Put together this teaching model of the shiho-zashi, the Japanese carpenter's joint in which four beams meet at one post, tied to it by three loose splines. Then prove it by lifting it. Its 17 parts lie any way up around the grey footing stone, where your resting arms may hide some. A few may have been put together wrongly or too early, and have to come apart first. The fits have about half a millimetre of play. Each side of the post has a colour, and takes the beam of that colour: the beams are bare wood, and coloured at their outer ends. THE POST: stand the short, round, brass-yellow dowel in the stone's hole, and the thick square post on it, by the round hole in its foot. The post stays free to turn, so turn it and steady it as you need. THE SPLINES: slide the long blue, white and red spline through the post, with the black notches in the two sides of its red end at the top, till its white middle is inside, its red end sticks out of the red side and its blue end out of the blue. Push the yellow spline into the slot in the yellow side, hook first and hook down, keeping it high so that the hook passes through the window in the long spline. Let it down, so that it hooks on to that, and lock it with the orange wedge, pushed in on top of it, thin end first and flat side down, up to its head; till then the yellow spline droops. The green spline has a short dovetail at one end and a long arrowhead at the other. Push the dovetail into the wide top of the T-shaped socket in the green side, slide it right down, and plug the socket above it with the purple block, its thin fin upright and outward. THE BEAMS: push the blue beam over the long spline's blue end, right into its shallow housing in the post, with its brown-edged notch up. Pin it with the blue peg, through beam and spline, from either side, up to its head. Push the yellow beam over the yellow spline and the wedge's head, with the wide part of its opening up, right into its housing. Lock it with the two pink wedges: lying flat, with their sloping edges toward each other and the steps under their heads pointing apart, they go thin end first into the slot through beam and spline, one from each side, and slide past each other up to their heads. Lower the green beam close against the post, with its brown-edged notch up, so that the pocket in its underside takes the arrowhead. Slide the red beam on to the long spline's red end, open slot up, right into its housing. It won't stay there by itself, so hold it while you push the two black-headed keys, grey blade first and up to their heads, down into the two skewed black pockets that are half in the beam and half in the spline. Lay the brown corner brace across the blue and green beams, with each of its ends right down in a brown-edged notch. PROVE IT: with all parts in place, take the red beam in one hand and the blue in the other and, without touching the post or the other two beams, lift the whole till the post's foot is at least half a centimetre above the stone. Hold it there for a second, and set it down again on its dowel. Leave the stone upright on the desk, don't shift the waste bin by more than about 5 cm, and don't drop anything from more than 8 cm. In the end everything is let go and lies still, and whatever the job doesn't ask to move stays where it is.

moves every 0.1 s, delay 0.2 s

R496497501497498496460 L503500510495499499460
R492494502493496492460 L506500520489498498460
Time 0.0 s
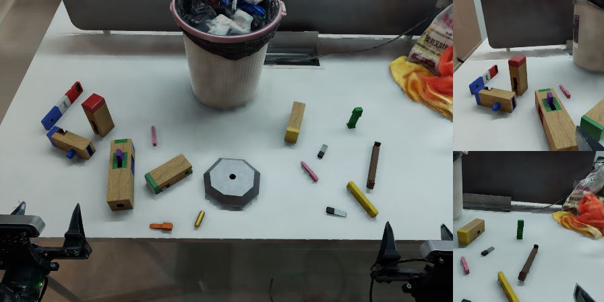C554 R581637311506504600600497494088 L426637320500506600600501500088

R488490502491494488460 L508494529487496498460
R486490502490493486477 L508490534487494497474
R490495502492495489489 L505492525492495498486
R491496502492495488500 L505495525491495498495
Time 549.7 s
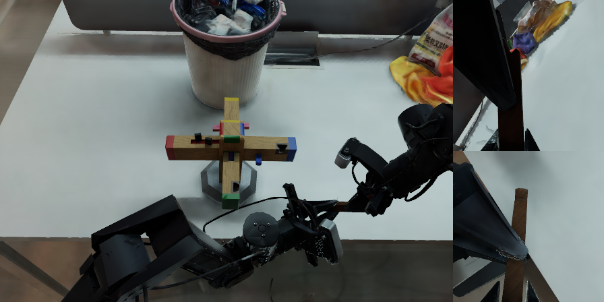C554 R561651326454588496559535573027 L557655330588499548534572440015

R500500502 L500497500
R500500502 L500497500
L500498500
L500498500
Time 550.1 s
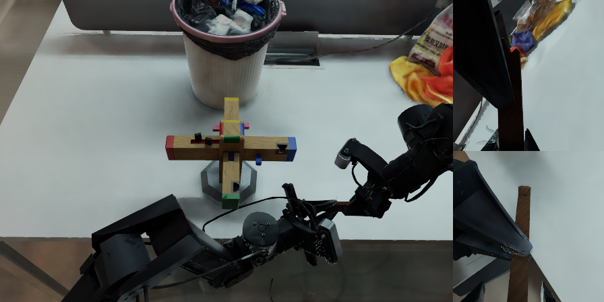C554 R561651326454588496559535573039 L557656330588499548534572440015

L500498499
R506488502 L500498500
R511475504
R513468502502502501500
R512468499504504501500
R505475498509507503500
R499482498513510504500
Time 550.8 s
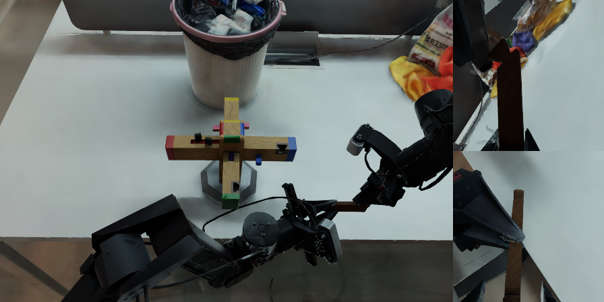C554 R565642328454589500561532572039 L557656330588499548534572440015

R496489499514512504500
R496490502515513504500
R495490503516513504500
R495489504516512504500
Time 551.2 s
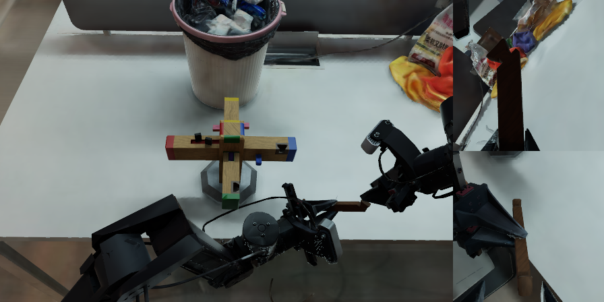C554 R565636326453586519569522569039 L557655330588499548534572440015

R495489504516512504500
R496489504516513505500
R497489504516513504500
R498489505516513503500
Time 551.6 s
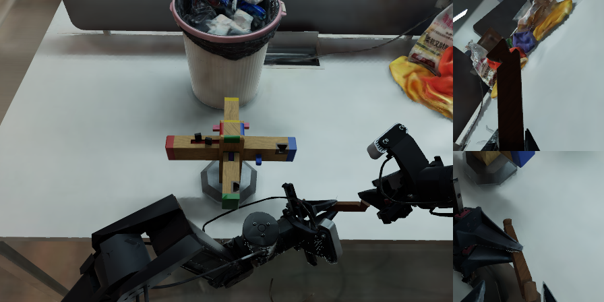C554 R563633325455578543578512561039 L557655330588499548534572440015

R499489504516513503500
R499489504516513504500
R500489505513511503500
R500490506511509503500
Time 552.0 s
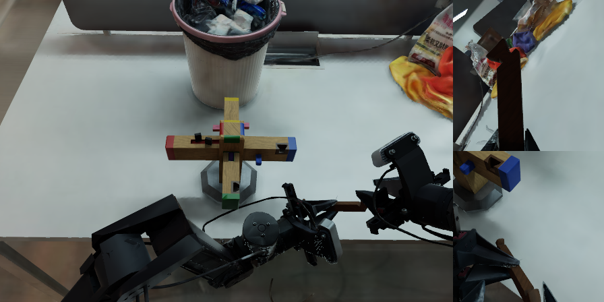C554 R561630325460567563586504551039 L557655330588499548534572440015

R501493505507506501500
R502496504504503501500
R502497505502502500500
R502498504
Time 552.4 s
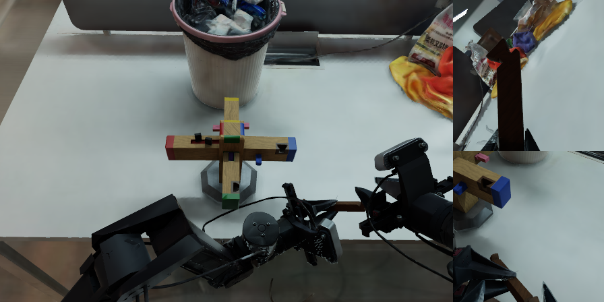C554 R561627325464559573590501543039 L557655330588499548534572440015

R501498504
R502498504
R501498503
R501499502
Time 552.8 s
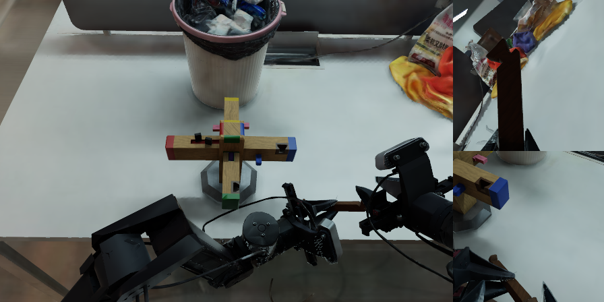C554 R561627325465558573590501543039 L557655330588499548534572440015

hold
hold
hold
L500486502498500501490
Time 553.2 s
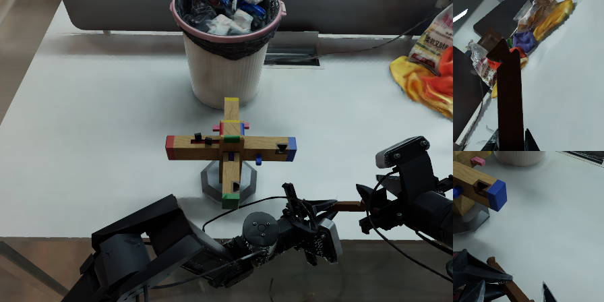C554 R561627326465558574591500542039 L557655330588499548534572440015

L500472504496499501490
L497469510489498503490
L495479516483496506490
L490487516478495509490
L484489514477494509490
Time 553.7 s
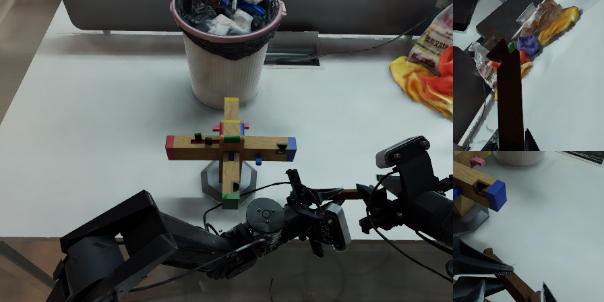C554 R561627326465558574591500542039 L557644332587503549534568435015

L480488509478494509490
L477489506478493508490
L475492503478493508490
L473494502478492508490
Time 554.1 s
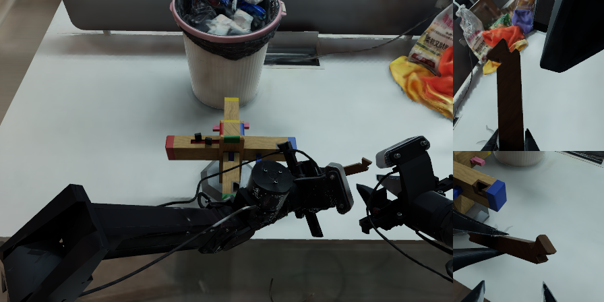C554 R561627326465558574591500542039 L551635337582523552534553422015

L473497502479491508490
L473499502479491508490
L474503502479490508490
L474505502480489508490
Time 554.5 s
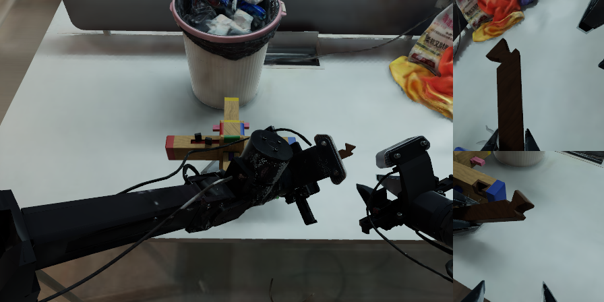C554 R561627326465558574591500542039 L543630338574543552539536415016

L476508503480489508490
L477509503481488508490
L478512503481488508490
L478518503480487509490
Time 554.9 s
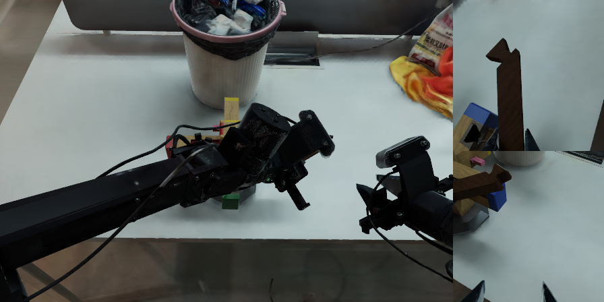C554 R561627326465558574591500542039 L534628340563560549548519415016

L477519503481487509490
L477517502482487509490
L483514500488491507490
L485512498490493506490
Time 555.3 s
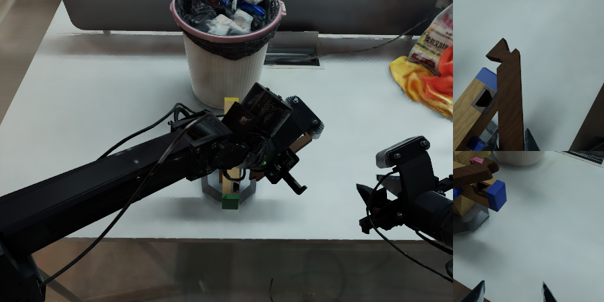C554 R561627326465558574591500542039 L528630342551574544560506420016

L485510498490493506490
L486508498491493506490
L489508497493496505490
L492512498496498504490
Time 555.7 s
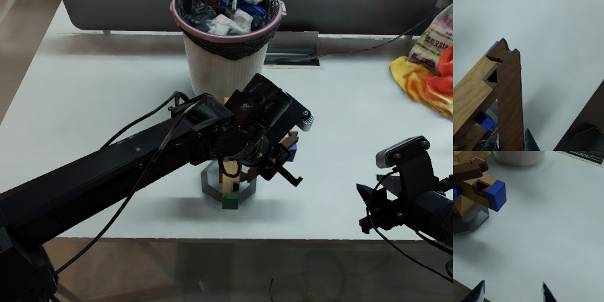C554 R561627326465558574591500542039 L523632342542581540567501426016

L495514498497499503490
L496515499497499503490
L497512500
L497512500
